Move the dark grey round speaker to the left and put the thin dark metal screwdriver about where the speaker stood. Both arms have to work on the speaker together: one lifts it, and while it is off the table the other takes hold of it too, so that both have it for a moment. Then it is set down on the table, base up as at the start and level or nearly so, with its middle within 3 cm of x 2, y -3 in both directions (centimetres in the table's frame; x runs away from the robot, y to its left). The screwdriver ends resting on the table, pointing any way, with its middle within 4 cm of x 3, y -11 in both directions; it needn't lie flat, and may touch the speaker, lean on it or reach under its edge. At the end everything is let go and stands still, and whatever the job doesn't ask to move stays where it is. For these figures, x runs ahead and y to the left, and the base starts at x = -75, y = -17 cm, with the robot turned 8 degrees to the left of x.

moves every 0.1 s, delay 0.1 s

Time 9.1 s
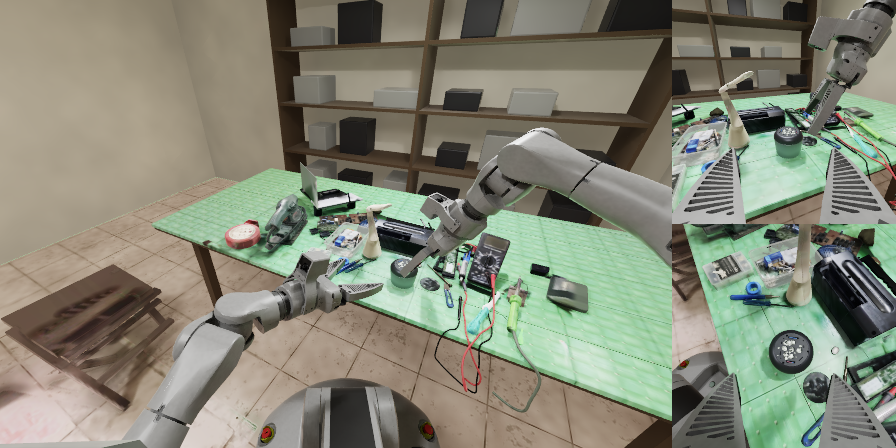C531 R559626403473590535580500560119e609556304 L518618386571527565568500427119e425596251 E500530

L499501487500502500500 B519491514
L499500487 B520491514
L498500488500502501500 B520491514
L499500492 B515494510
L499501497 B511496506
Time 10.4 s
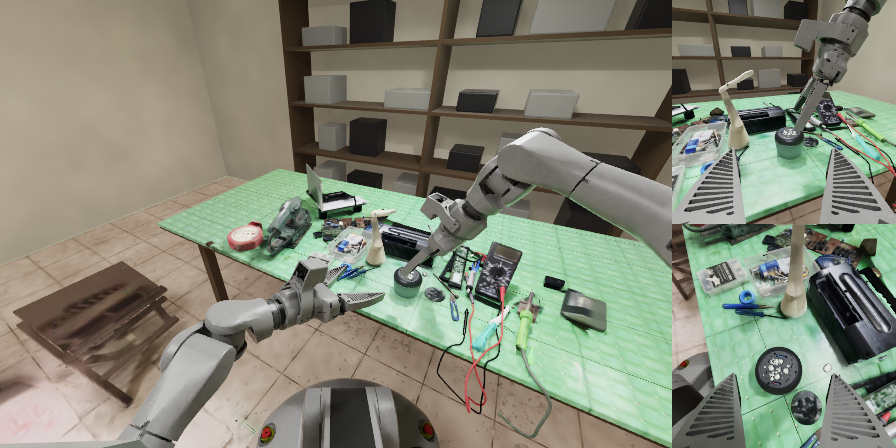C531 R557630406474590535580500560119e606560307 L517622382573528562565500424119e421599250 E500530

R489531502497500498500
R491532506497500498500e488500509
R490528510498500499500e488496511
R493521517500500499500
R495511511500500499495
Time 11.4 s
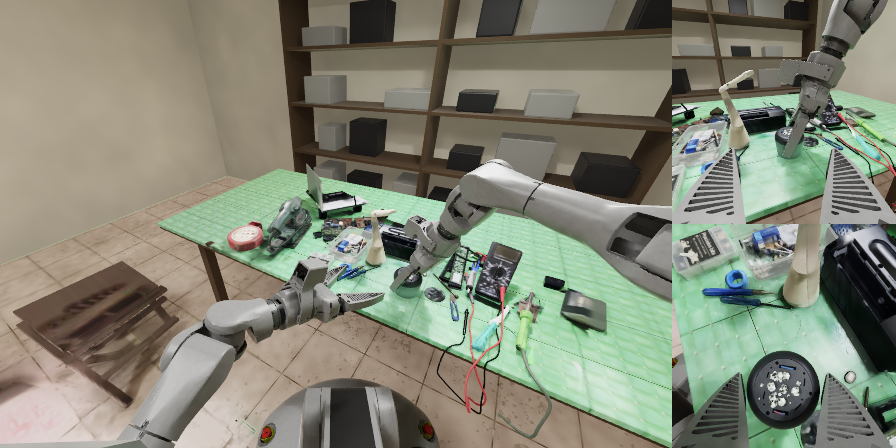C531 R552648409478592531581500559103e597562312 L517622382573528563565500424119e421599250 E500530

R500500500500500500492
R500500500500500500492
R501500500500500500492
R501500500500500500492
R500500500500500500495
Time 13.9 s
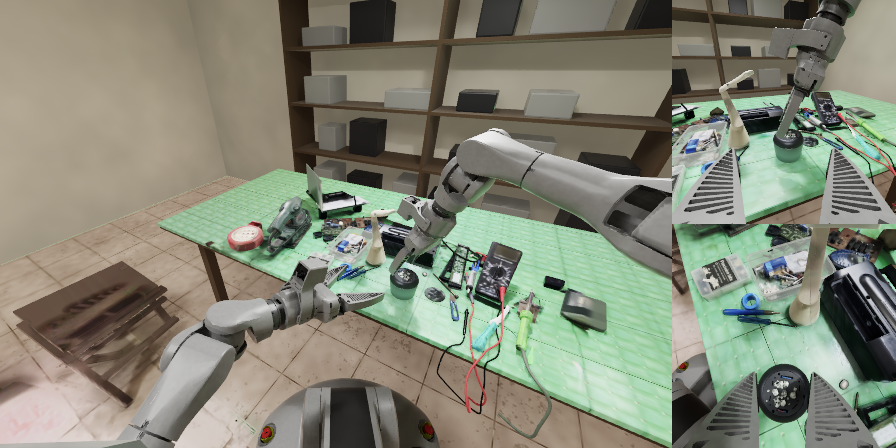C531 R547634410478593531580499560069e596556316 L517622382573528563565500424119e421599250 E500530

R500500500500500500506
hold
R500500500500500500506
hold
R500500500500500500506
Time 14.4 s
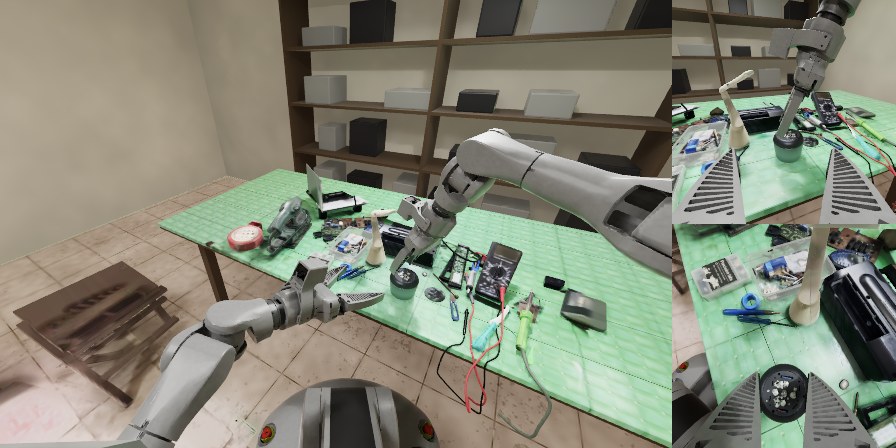C531 R547634410478593531580499560061e596556316 L517622382573528563565500424119e421599250 E500530

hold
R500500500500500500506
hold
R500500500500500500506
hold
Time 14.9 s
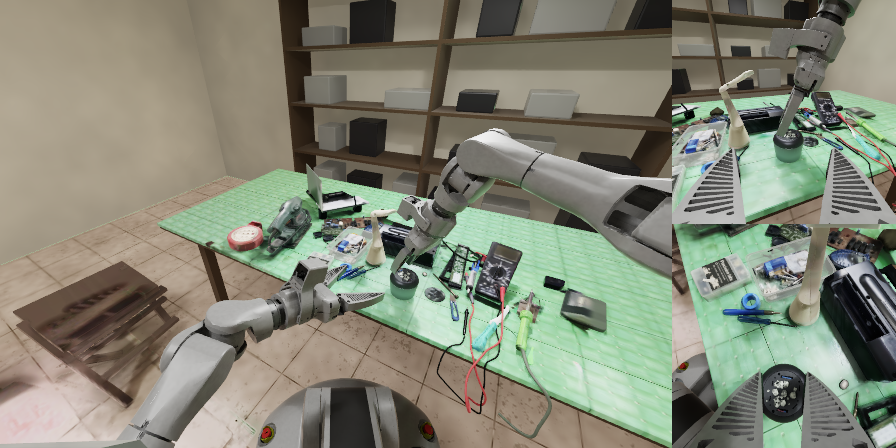C531 R547634410478593531580499560054e596556316 L517622382573528563565500424119e421599250 E500530

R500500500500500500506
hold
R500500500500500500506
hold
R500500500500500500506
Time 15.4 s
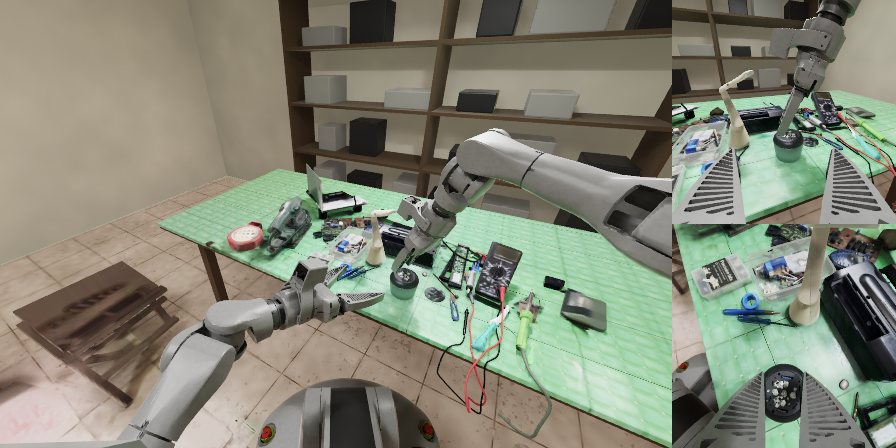C531 R547634410478593531580499560047e596556316 L517622382573528563565500424119e421599250 E500530

hold
R500500500500500500506
hold
R500500500500500500506
hold
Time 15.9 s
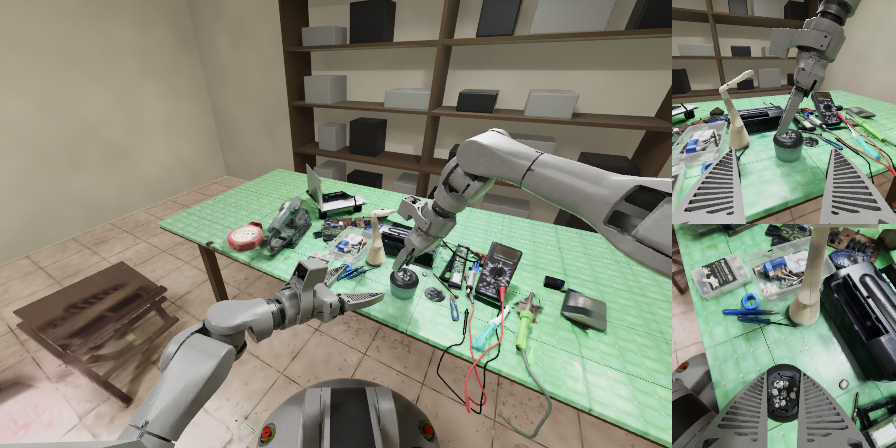C531 R547634410478593531580499559040e596556316 L517622382573528563565500424119e421599250 E500530

R500500500500500500506
hold
R500500500500500500506
hold
R500500500500500500506
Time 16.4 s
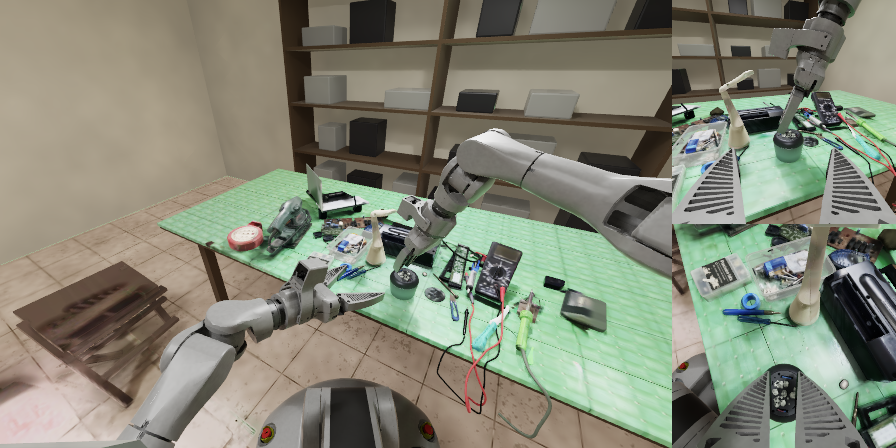C531 R547634410478593531580499559033e596556316 L517622382573528563565500424119e421599250 E500530

hold
R500500500500500500506
hold
R500500500500500500506
hold
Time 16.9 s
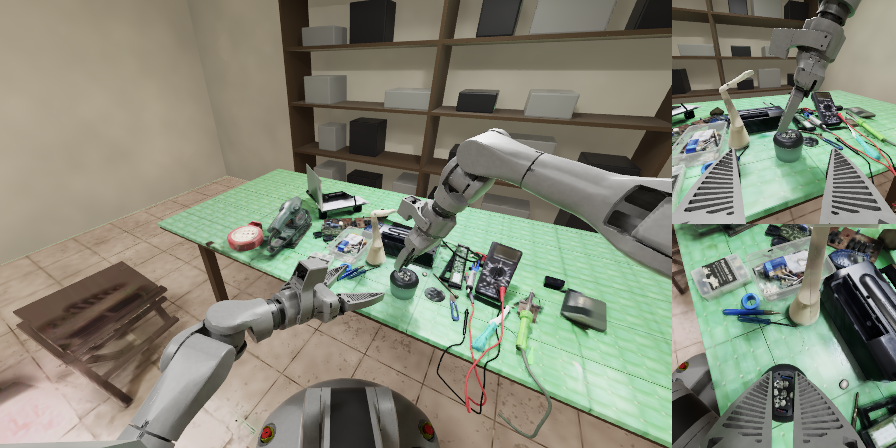C531 R547634410478593531580499559026e596556316 L517622382573528563565500424119e421599250 E500530

R500500500500500500506
hold
R500500500500500500506
hold
R500500500500500500506
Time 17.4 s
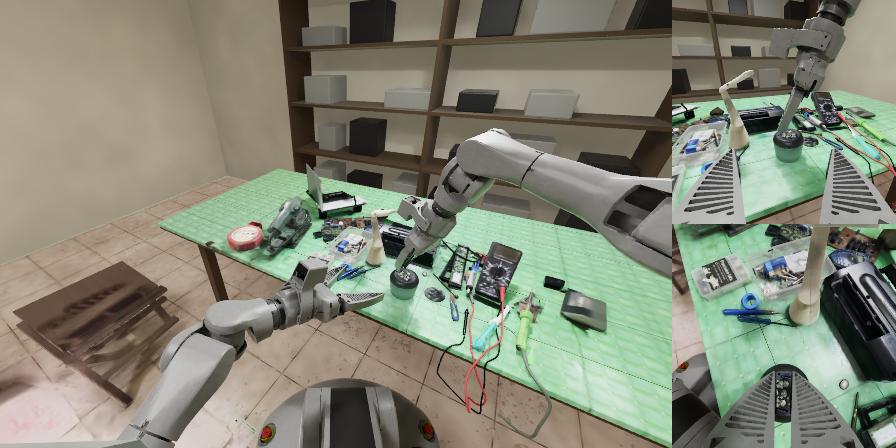C531 R547634410478593531580500559019e596556316 L517622382573528563565500424119e421599250 E500530

hold
R500500500500500500506
hold
R500500500500500500506
hold
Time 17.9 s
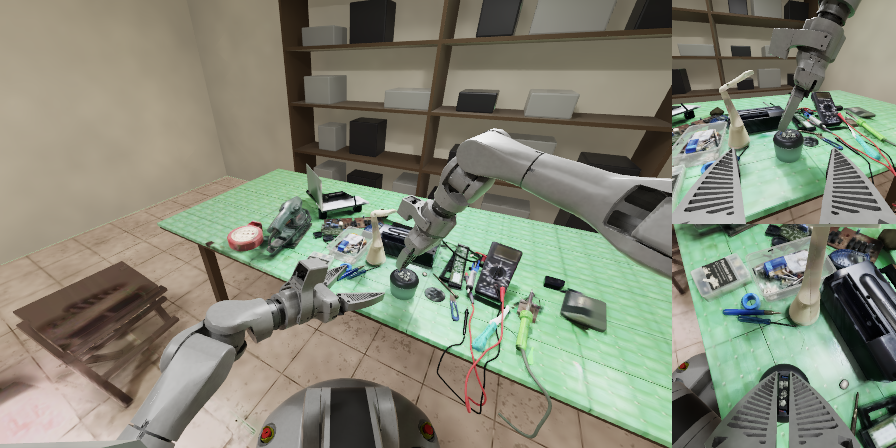C531 R547634410478593530580500559012e596556316 L517622382573528563565500424119e421599250 E500530

R500500500500500500506
hold
R500500500500500500506
hold
R500500500500500500506
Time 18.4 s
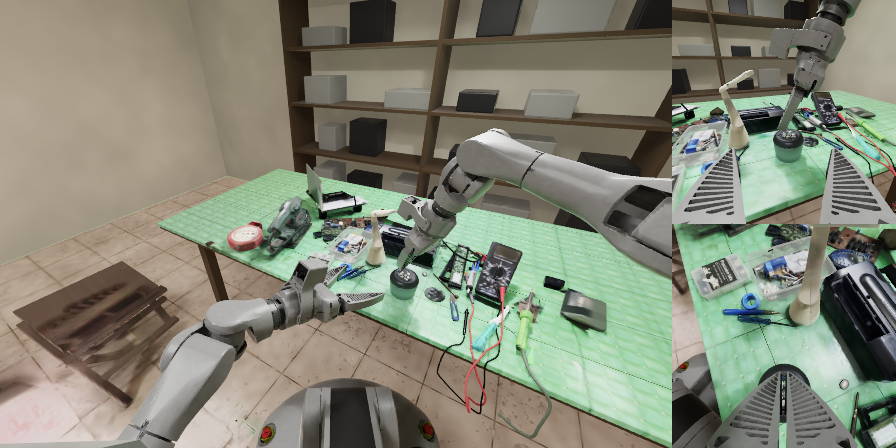C531 R547634410478593530580500559004e595556316 L517622382573528563565500424119e421599250 E500530

hold
R500500500500500500506
hold
hold
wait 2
R500500500500500500540 L508508505500500500495
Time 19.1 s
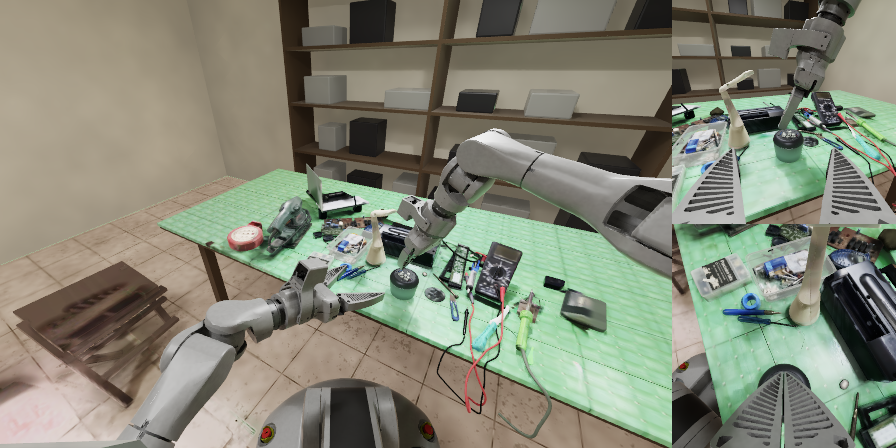C531 R547634410478593530580500559000e596556316 L517622382573528563565500424119e421599250 E500530

R500499500500500500540 L516516510500500500495
R500500500500500500540 L521519516
R500500500500500500540e507490501 L523519519
R500499500500500500540e508487501 L524519519
R505492508502501500540 L514510513
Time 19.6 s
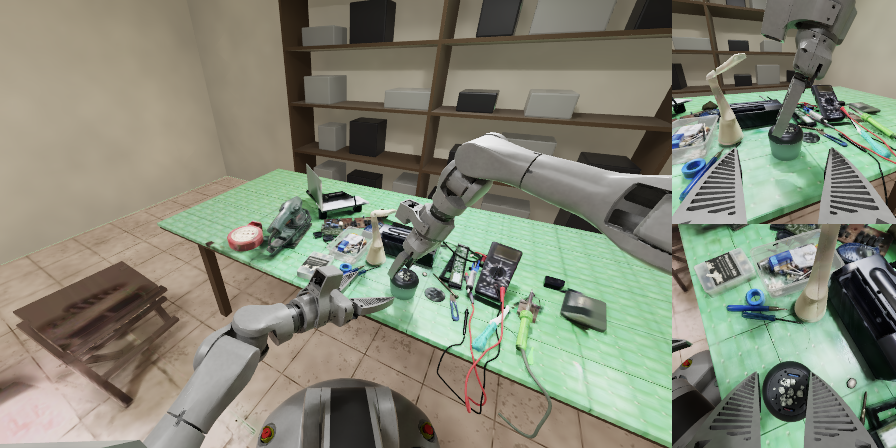C531 R546635409478593529580500560072e596555316 L526632387573529562565499424114e426601257 E500530

R501499501500500500536 L515509513
R499501498500500500522 L521514517
R499501498500500500508e507488500 L526517519
R500501499e508486501 L516508514
R503494506 L517507515
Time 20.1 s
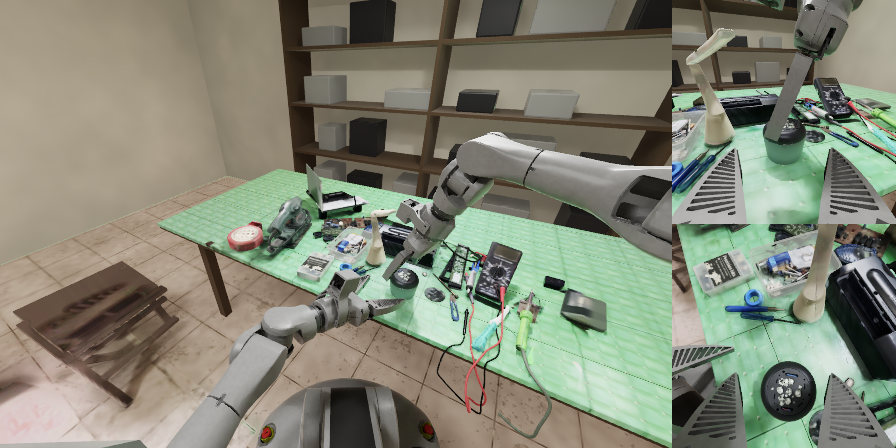C531 R546635409478593530580500560114e598552317 L535640394573529562565499424114e433601266 E500530

L523512519
R500503498 L528514521
R499503497e505488501 L517505515
Re506487501 L516503514
R503493506 L520507517
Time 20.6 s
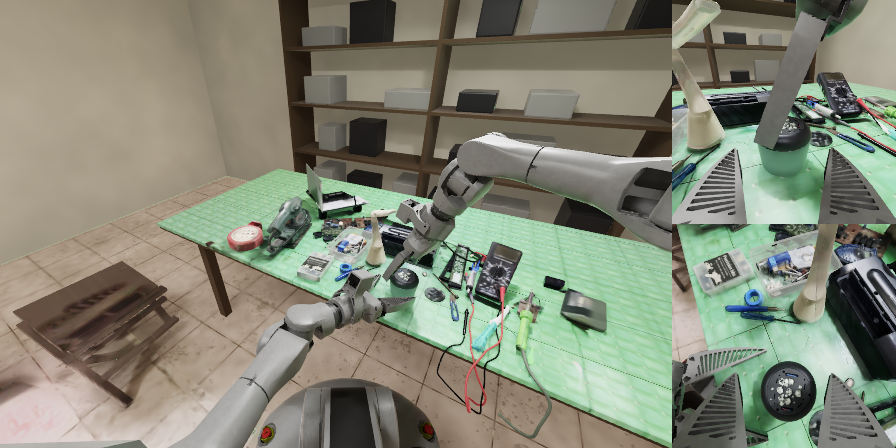C531 R546635409478593530580500560114e600549317 L544646402573528562565499424114e441599276 E500530

L520505515
R500503498 L515500513
R500502498 L510499508
Re504489501 L507499506
Re503490501 L505498503501500500495
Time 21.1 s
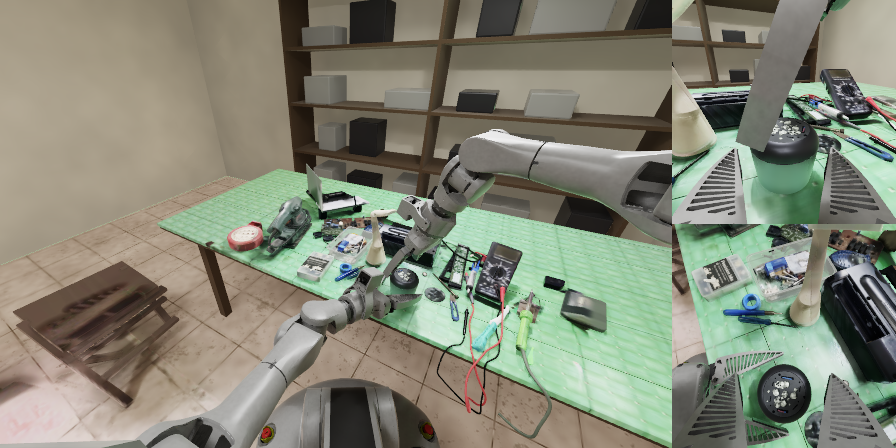C531 R546635409478593530580500560114e600547317 L550649407573528562565499424114e446597284 E500530

R501495505 L503498501500500500495
L502498500500500500489
L502498500501500500489
L502499500501500500489
L502499500500500500489
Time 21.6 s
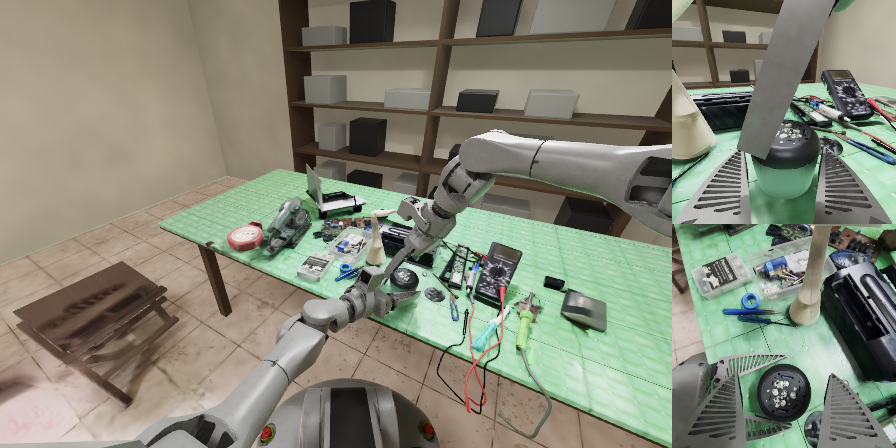C531 R547634410478593531580499560114e601545317 L551649408573528563566500424096e447596284 E500530

R501502499 L501500500500500500489
L501500500500500500489
L501500500500500500489
L500500500500500500495
L500500500500500500495
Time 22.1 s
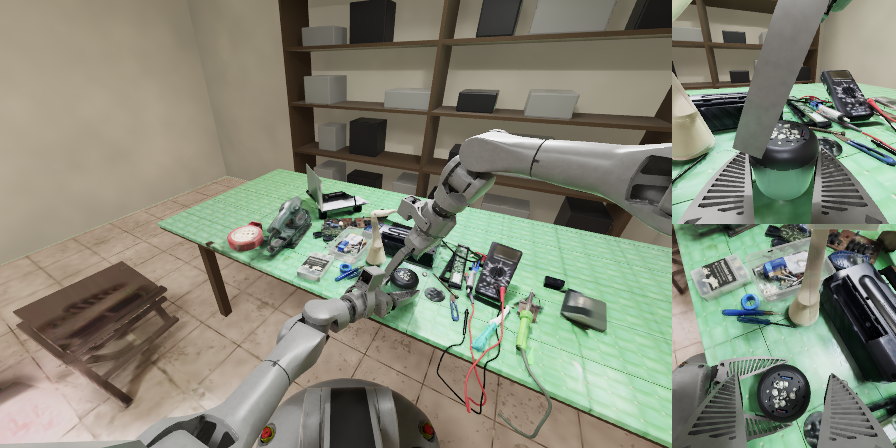C531 R547634410478593531580499560114e601545317 L551649408573528563566499424087e447596284 E500530

L499489501500500500495
L498480502500500500505
L497478502
L497488501
Re502492501 L497490502
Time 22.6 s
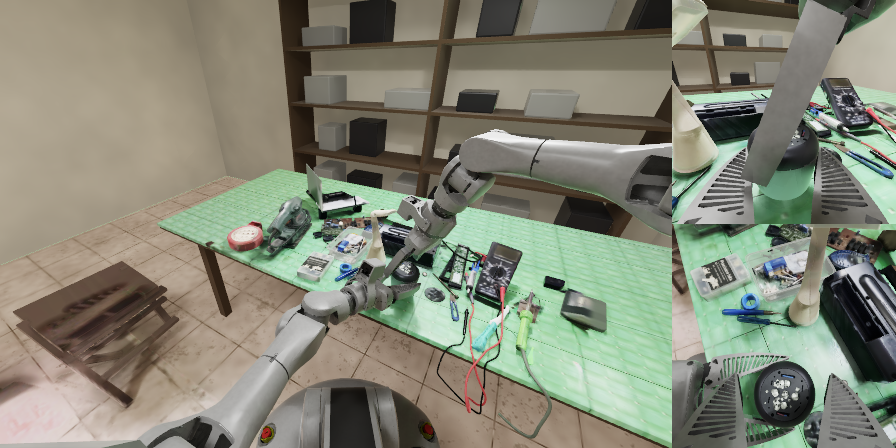C531 R547634410478593531580499560114e601545317 L551642408573528563566500424087e446597283 E500530

Re502491501 L496489503
R500495502 L497485504
R501500500 L498487503
R502501500 L499486503
R502501500 L499484504
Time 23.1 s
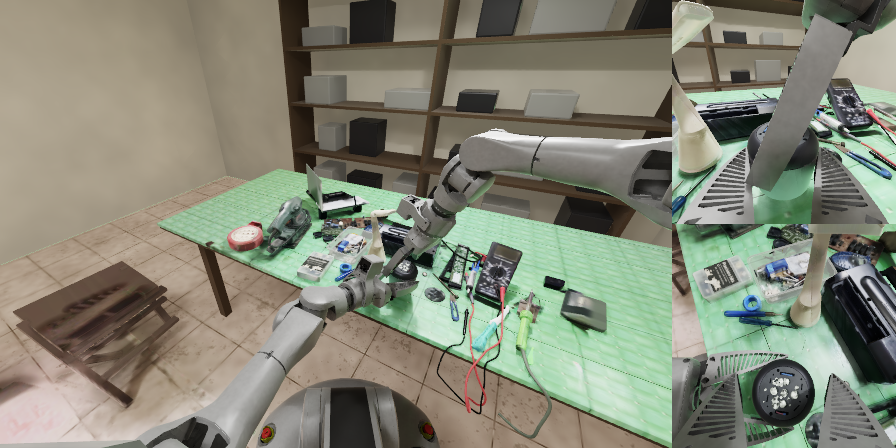C531 R546634410477592531580500560115e602543317 L549641408572530562566499425087e445597282 E500530

R501502499 L499482504
R502502499 L499481504
R503502499e502491501 L501482504502501498500
R503502499e502491501 L502482504503501498500
R504502499 L503484504503500498500
